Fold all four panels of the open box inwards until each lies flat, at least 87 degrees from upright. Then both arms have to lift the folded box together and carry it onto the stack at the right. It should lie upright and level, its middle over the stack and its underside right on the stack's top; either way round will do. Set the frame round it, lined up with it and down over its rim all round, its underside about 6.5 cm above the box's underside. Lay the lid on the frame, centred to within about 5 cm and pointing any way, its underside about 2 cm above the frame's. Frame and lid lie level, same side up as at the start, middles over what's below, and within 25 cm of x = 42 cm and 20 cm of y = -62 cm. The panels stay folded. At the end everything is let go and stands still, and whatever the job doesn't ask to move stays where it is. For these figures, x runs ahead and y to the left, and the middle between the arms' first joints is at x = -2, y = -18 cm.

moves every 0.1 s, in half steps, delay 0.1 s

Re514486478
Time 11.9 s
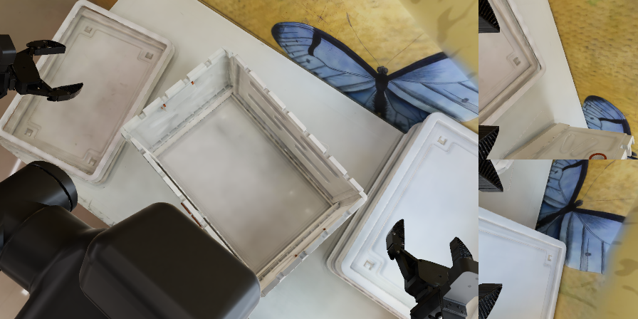C579 R595705252527559576595499468106e524691153 L395736354572557539546502411105e371679248

Re529472455
R504502492e535464446
R506504491e533460447
R506504491e535458449
R506504491e534454451
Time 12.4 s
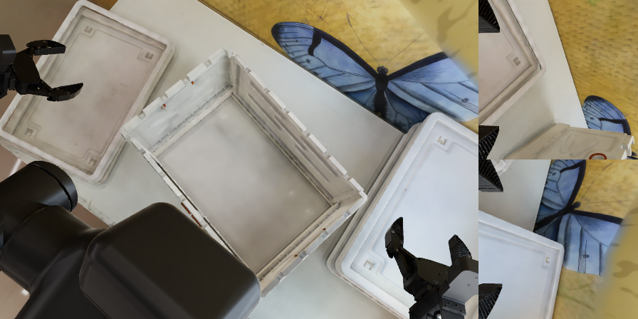C579 R593705254525558577595501469106e531683143 L395736354572557539546502411105e371679248

R512502489e539446448
R515502490e543438447
R515500490e538446456
R507500493
R504498499
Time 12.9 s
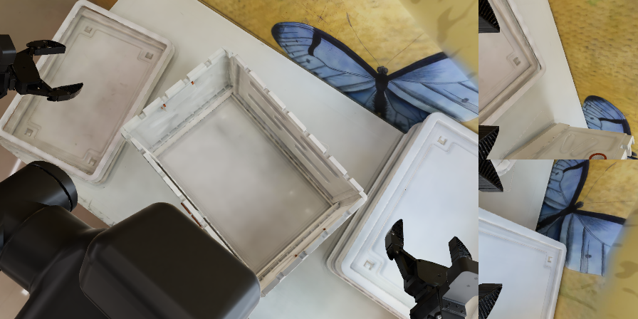C579 R594705252526560576595498469106e536676137 L395736354572557539546502411105e371679248

R502498503
R501498502
hold
hold
hold
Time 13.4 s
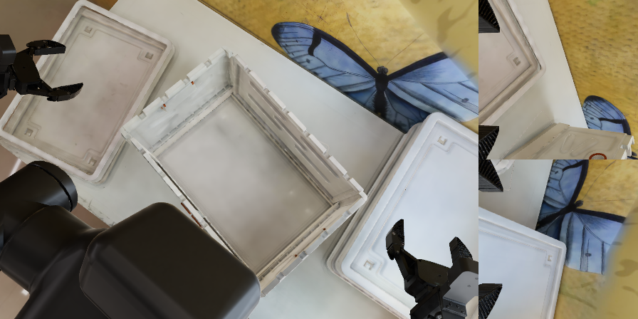C579 R595705252526559576595499468106e537674135 L395736354572557539546502411105e371679248

hold
hold
hold
R495500511497494500492 L506500488500504503500
R488502521494490499492 L513498476501510504500
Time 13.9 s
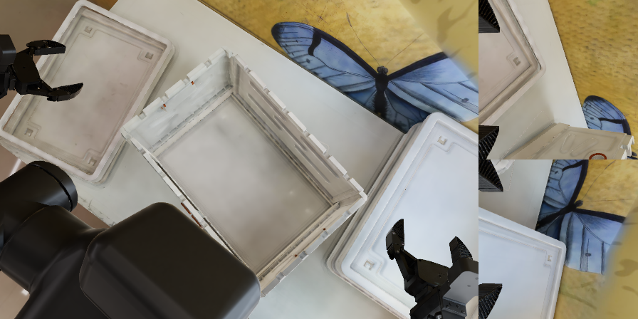C579 R595705253526560576595498469105e540674136 L396736353572557539546503411105e371679247

R476504542492482499461 L525498455500518507487
R466506556489474498464 L533498440500524510487
R477502543492480499472 L525498453499518508489
R477502543492480499460 L525498453499518508483
R469506554489474498466 L532498441500524510488
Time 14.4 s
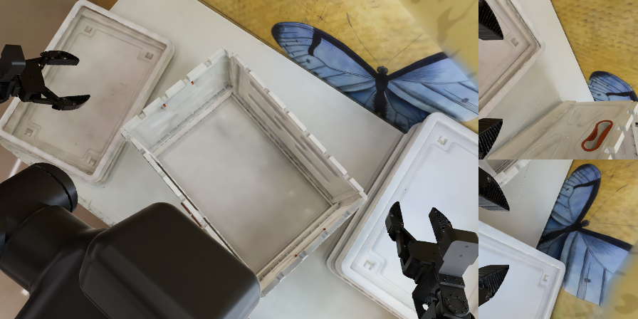C579 R588707263513566574599495486060e555671143 L402735342573562527530505405090e369676242

R473502551492478499475 L529498445501522509491
R473506549490478500461 L528498446500520510485
R468510555487474499469 L534498437501524512488
R475506547490476497479 L529498445500520510491
R476514546490476497487 L529498445499520508485
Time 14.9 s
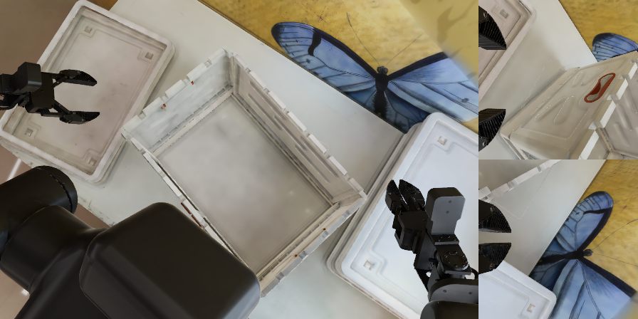C579 R581709275499573568600494508007e571667156 L410734328571569513510508401071e366672236

R473526549489474498493 L532496438500524510488
R476522542489478498500 L528498446499522508491
R476526542489478498500 L529496445500522510485
R475534547489474498500 L533496440501524512488
R477530541490478497500 L531496446499522508491
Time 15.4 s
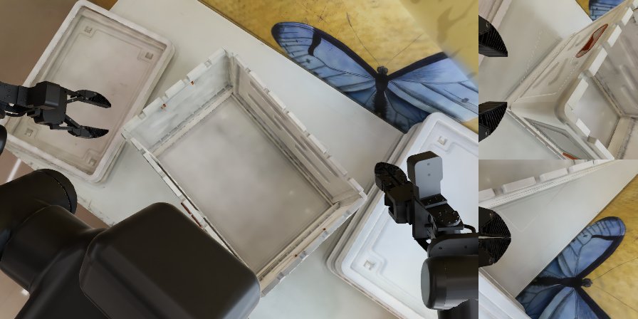C579 R575717286486580558595495530000e580663171 L418733314566575499489509401051e364667231

R475528540489478498500 L529496445499522508486
R471534545487474499500 L532496438501524512488
R477528541490478500500 L528496446501520509491
R479528539492478499500 L529496445499522508485
R478532542490476497500 L532496438498524511487
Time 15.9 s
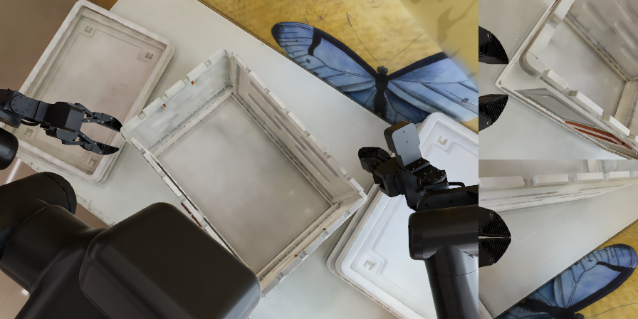C579 R570725296477585547587497548000e584662186 L425732301558581488470507405035e362663228

R477528533489480498500 L529494448499520508491
R486516525492486499500 L531496446500522507486
R491510521496490498500 L532496441500524510488
R492510516497492500500 L529494445499522508491
R493506507 L525496455500518507489
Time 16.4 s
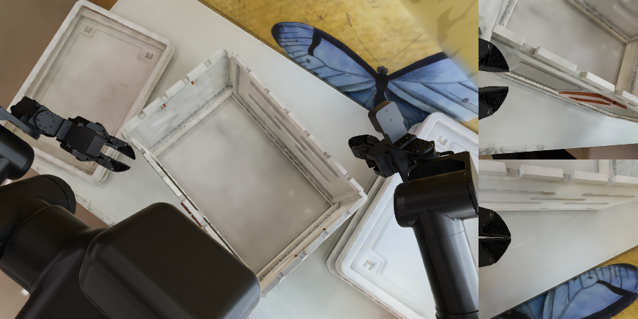C579 R565730302472588538581500559000e584662197 L433731287547585477452504413016e360660228

L521498461500516507491
L519496464499514506495
L515496472498510504500
L511498477500508503500
L507498483500506503500
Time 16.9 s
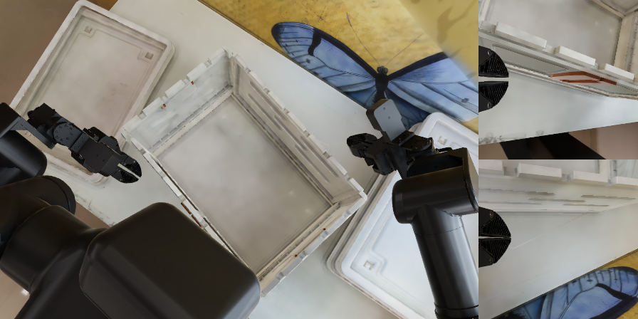C579 R565730302472588538580500560000e583662198 L437731280541587473443502418004e359658230

L507498485500504503496
L506500488500504503500
L505500487498506501500
L506500488
L506498488501504502500
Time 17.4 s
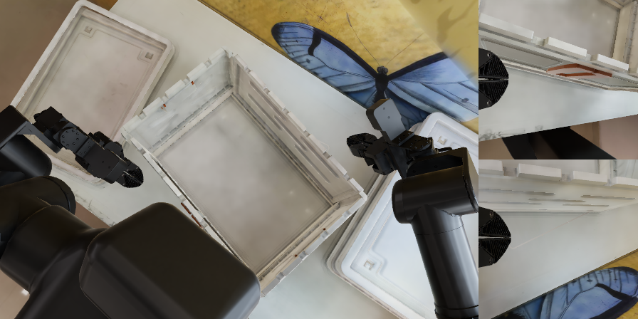C579 R565730302472588538580500560000e583662198 L438731277538588471440500420000e359658230

L505498489
L503500493
hold
hold
hold
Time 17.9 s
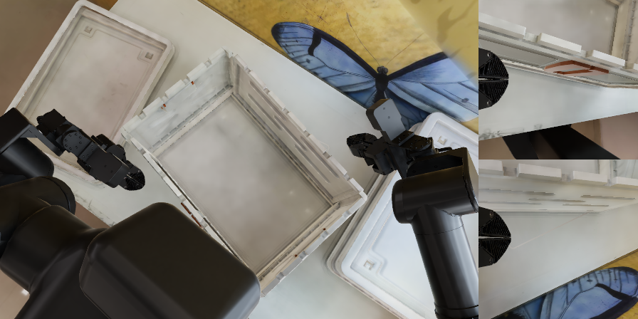C579 R565730302472588538580500560000e583662198 L439730276538588471439500421000e359659232

L509500506
L518502514
L538502532
L551504545
L559506549
L559506549e518540595
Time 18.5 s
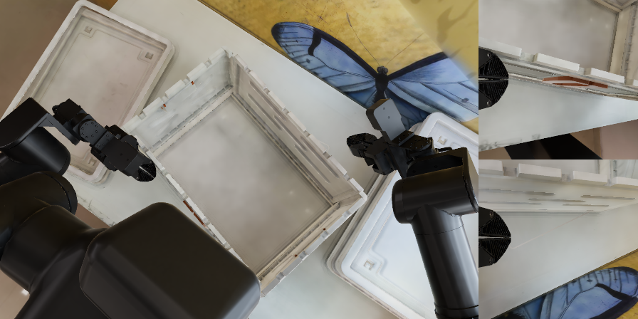C579 R565730302472588538580500560000e583662198 L449732285537588471439500421000e362667245

L542502534e511522571
L540502535
L550506543
L540502535
R493500493 L535490536
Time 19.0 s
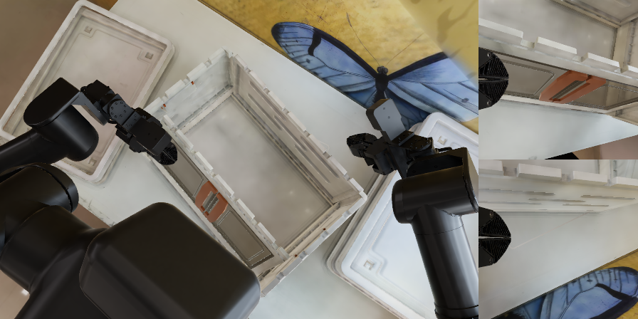C579 R565730302472588538580500560000e583662198 L459733293537588471439500421000e366673260

R484502484 L540482545e526510572
R471504474 L529458551e517496572
R464506467 L510442545
R465506468 L502442538
R465506468 L499442540
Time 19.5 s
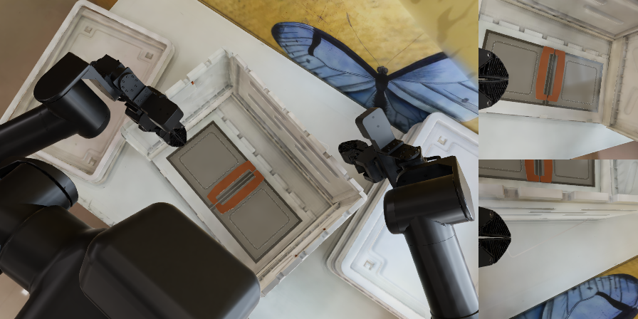C579 R559731297472588538580500560000e583664194 L463723302537588470439499421000e369672273

R463506465 L493438542e490462551
R459506463 L492436545e486450556
R459506463 L487454558
R456506462 L486470566
R460506465 L486478566e497460541
